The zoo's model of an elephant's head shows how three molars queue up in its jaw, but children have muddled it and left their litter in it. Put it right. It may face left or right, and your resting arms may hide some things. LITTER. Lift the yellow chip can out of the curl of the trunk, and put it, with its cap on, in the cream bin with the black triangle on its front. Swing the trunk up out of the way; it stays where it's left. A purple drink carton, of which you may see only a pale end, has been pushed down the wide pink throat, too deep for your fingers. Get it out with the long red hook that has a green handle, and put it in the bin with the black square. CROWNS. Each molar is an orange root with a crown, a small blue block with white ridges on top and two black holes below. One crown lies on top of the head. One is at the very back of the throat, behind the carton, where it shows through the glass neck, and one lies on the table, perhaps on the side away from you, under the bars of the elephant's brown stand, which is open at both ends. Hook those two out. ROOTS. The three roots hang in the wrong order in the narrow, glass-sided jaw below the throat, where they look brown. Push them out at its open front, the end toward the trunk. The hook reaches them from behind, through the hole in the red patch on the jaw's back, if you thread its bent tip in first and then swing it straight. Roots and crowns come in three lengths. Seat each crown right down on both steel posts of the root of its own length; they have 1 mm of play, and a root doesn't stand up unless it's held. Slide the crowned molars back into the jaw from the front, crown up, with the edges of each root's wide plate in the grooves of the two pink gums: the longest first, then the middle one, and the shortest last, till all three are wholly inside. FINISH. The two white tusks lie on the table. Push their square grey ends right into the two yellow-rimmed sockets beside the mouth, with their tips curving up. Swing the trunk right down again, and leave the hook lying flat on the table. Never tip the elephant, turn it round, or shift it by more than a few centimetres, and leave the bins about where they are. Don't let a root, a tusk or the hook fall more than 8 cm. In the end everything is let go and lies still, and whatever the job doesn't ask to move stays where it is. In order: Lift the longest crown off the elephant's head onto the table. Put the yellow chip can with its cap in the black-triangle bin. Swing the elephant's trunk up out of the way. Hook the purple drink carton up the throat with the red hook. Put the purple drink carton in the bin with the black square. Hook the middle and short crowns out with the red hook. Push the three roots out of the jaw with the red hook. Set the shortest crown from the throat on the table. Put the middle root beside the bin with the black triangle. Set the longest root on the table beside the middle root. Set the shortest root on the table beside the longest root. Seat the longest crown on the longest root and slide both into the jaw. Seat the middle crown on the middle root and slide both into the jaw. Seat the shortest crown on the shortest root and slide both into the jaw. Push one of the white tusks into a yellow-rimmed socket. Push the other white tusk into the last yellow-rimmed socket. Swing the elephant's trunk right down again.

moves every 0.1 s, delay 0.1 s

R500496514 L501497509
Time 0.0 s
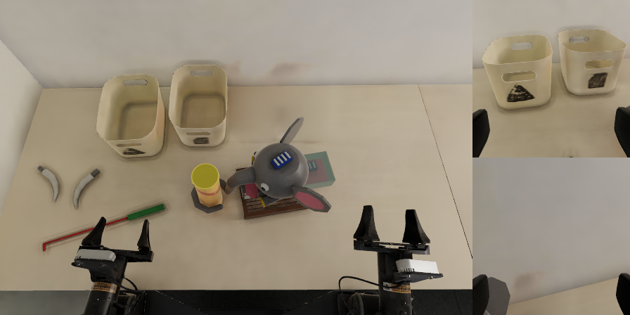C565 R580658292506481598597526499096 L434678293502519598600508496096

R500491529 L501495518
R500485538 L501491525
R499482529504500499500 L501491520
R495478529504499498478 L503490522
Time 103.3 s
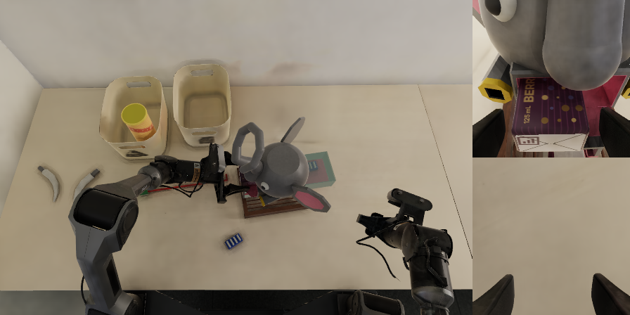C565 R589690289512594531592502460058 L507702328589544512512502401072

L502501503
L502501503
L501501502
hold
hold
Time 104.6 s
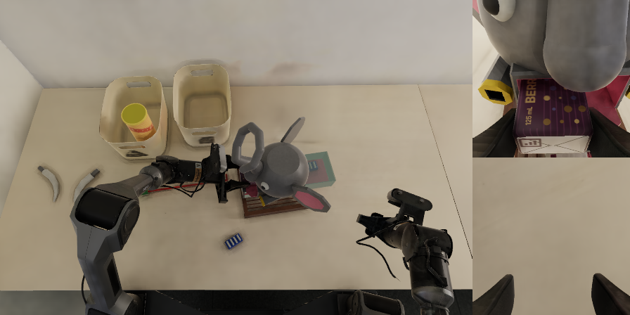C565 R589690289512594531592502460058 L507702328589544512512504401049

L488499499500500500505
L477498497
L464498495
L456498494
L456498494
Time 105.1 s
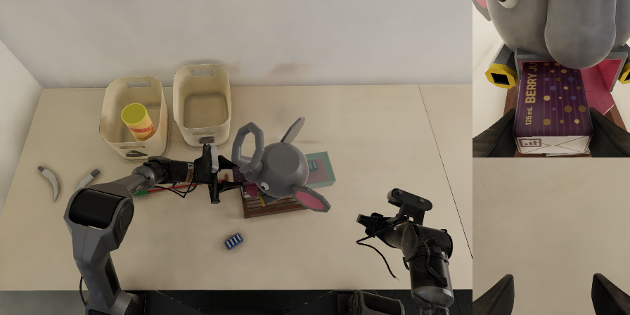C565 R589690289512594531592502460058 L500702327589544512512503401049

L457494499503498501500
L457490503505496501500
L471489501505497501500
L486483508509495501500
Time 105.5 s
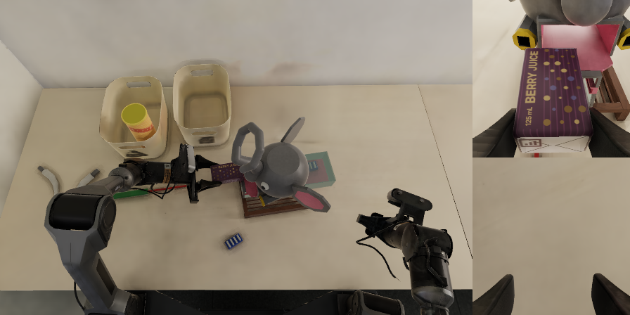C565 R589690289512594531592502460057 L485702329587546517517505402049

L497477516513491502500
L499472525516487504500
L499470530518484504500
L497468531517483504500
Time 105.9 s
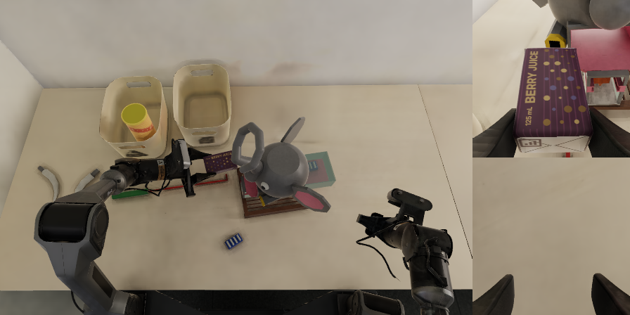C565 R589690289512594531592502460057 L482697336582546533527519406049

L495468531517483504500
L493466531516483505500
L491465531516482506500
L489463531515482506500
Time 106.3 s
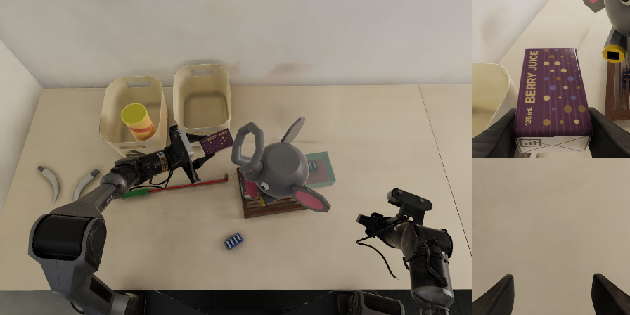C565 R589690289512594531592502460057 L480690347570544556543537418049

L487461532515481507500
L486460531514481508500
L485461531513481509500
L486465530509481511500
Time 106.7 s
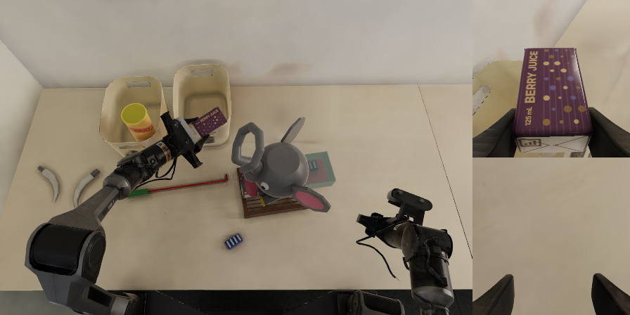C565 R589690289512594531592502460057 L475682358551541575554553434049

L487468528506481512500
L494475526500484514500
L500482524495488516500
L507491521492493515500
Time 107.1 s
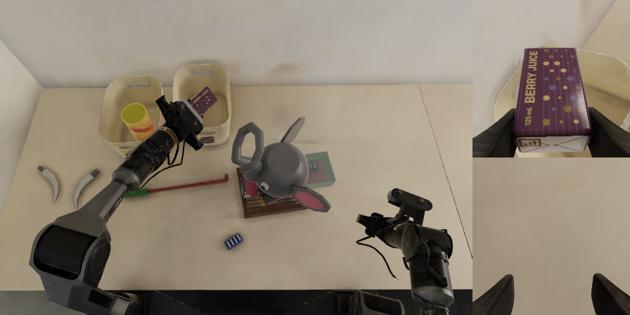C565 R589690289512594531592502460057 L471675369527545585556564448049

L511498513492499511500
L517502511489503510500
L522500515487507511500
L524497518486511513500
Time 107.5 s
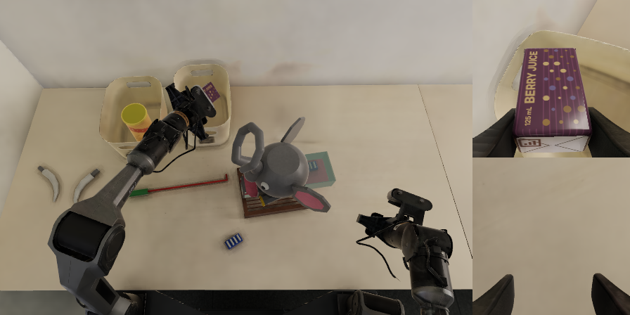C565 R589690289512594531592502460057 L474677375517559579548565441049

L511493523487513514500
L497490527488513515500
L485499529493508511500
L477509529498503508500
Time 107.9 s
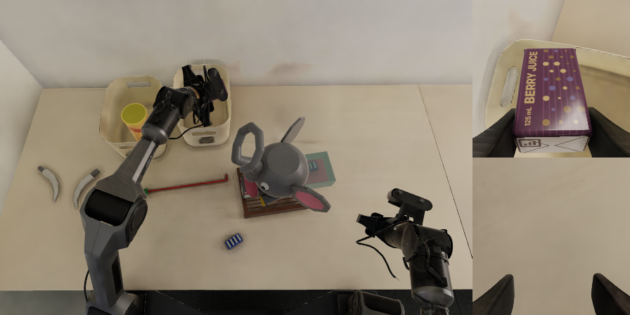C565 R589690289512594531592502460057 L478679383516574566529560425049

L479513525501500505500
L484518524502499503500
L487519524503499502500
L490515522504499502500
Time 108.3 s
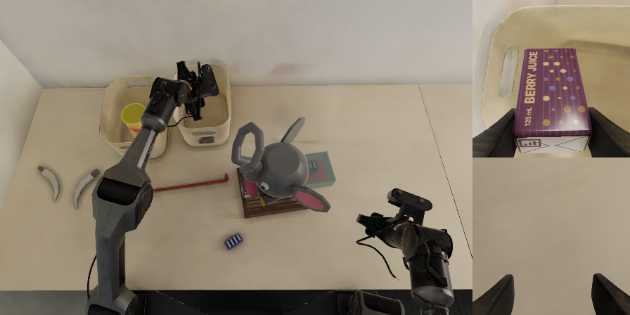C565 R589690289512594531592502460057 L471688391512578562525558423049

L494518520504500501500
L496520519504500500500
L497514517505500500500
L499513514504500499500
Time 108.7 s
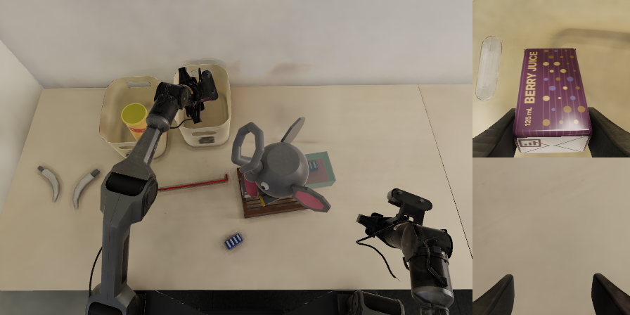C565 R589690289512594531592502460057 L469700395510579561524557421049

L500509512504500499500
L500506511504500499500
L500502509504499499500
L500499508504499499500
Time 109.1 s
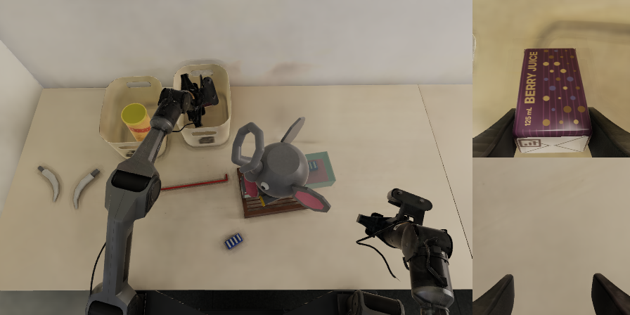C565 R589690289512594531592502460057 L469709396510580559524556420049

L500497508504499498500
L500496507504499498500
L500496506503499498500
L500496506503499499500
